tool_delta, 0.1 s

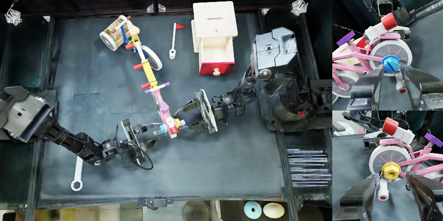R 39 842 232, -93 0 -38, -33 -47 82, 45. L -29 841 201, 92 1 38, 33 48 -81, 23. Camera 914, -1 95 30, 100 1 0

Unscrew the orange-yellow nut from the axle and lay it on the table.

R500500500500500500500 L499499500500499499477
